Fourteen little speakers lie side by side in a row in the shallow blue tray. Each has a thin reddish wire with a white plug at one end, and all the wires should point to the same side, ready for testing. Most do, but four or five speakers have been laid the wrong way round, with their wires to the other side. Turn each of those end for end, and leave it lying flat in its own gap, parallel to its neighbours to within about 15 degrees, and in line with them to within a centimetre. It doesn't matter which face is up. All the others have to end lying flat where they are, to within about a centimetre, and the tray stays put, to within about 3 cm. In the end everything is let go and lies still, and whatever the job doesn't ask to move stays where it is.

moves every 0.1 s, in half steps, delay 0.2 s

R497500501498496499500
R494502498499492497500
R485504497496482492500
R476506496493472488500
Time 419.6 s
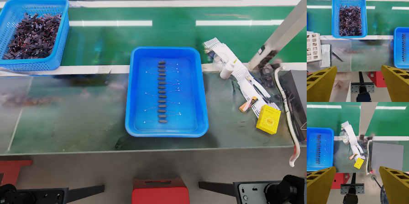C566 R599561309503586551600495503093 L400560304502584553600496503093

R464510493492460487500
R456514490491454484500
R450518485490450483495
R445522482490448483495
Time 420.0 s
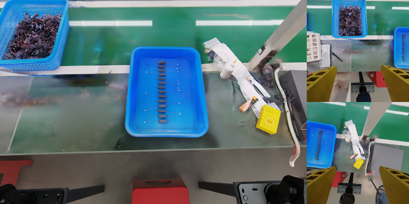C566 R593561310499586550598490519093 L400560304502584553600496503093

R444526479488446482494
R447528479488446482500
R447528479489446481495
R450530478489446481500
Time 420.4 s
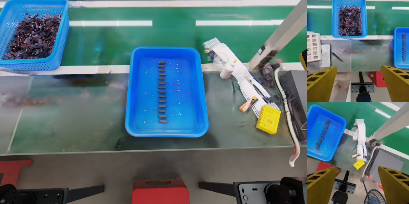C566 R584563309493588547590485541086 L400560304502584553600496503093

R450532481491446482495
R452534482491446482500
R451534484491446482495
R450534485493446481500
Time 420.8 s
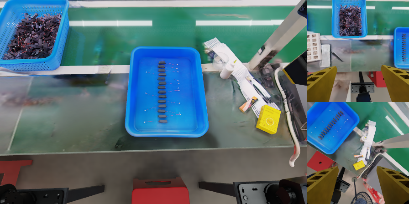C566 R573567308487590542574480565080 L400560304502584553600496503093

R450534488495448482494
R452534489497448483500
R451532494498448484495
R452532496498448484500
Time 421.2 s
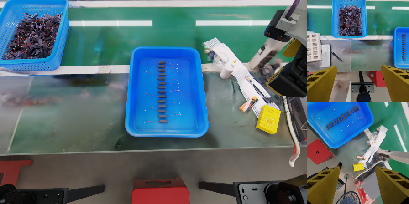C566 R562573304483593534549478584073 L400560304502584553600496503093

R450532495498446484495
R450534495500448486500
R450534495500448486494
R450536495500448486500
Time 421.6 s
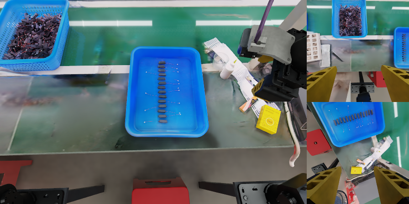C566 R554577303481594528527477593068 L400560304502584553600496503093

R452536496500448486495
R453538495500448486500
R454538493500450486495
R454540493500450486500
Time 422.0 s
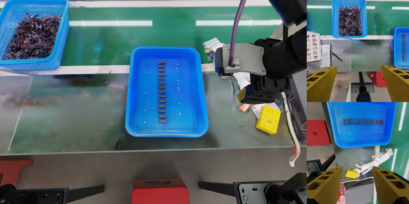C566 R545582301479595523501477597061 L400560304502584553600496503093

R454540493500450486495
R454542493500450486500
R454544493500452486500
R457544493499452487500
